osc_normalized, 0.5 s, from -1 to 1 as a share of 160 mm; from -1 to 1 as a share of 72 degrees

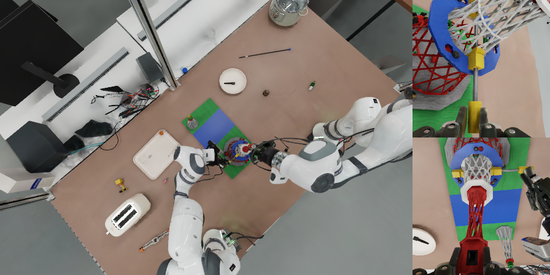R 307 0 382, 50 -1 -86, 2 100 0, 25. L 317 125 155, -61 -48 -63, -72 1 69, 14. Camera 409 205 1181, 10 -9 -99, -68 -74 0

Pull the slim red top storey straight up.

[0.000, -0.001, -0.002, 0.000, 0.000, 0.000, 1.00, -0.002, -0.049, 0.000, 0.000, 0.000, 0.000, 1.00]
